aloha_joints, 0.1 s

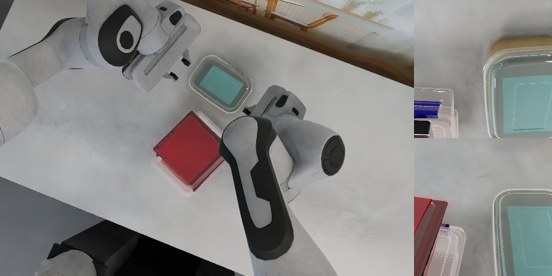R joints -18 20 32 -124 43 148 -59, 575 -43 190, 12 56 -82, 98 -20 1, 37. L joints 32 36 -36 -100 -15 119 -20, 632 147 188, -15 -55 -82, 96 -28 1, 37. Camera 438 -14 973, 8 4 -100, 40 -92 0
[0.556, 0.637, -0.626, -1.738, -0.262, 2.085, -0.354, 0.47, -0.320, 0.346, 0.566, -2.157, 0.754, 2.585, -1.021, 0.47]

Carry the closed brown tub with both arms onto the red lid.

[0.467, 0.738, -0.563, -1.600, -0.185, 2.112, -0.434, 0.53, -0.234, 0.472, 0.458, -2.007, 0.572, 2.574, -0.871, 0.55]
